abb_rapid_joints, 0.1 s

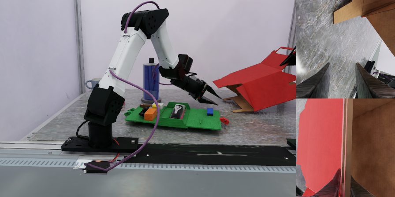R joints -27 88 62 -10 -43 19, 405 -371 198, 83 35 -43, -2 -76 -65, 2. L joints -34 125 71 18 40 -59, 338 -88 53, 14 -88 -45, -2 -46 89, 25. Camera -551 157 300, 96 4 -26, 4 -100 0
T_ROB_R: MoveAbsJ [-27.2,88.0,61.8,-10.1,-42.8,19.2], vmax, fine, tool0;
T_ROB_R: g_MoveTo 2.4;
T_ROB_L: MoveAbsJ [-34.5,125.0,71.1,17.8,40.1,-59.4], vmax, fine, tool0;
T_ROB_L: g_MoveTo 25.5;

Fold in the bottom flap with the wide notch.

T_ROB_R: MoveAbsJ [-30.9,95.5,57.9,-0.2,-53.9,24.6], vmax, fine, tool0;
T_ROB_R: g_MoveTo 0.0;
T_ROB_L: g_MoveTo 26.0;
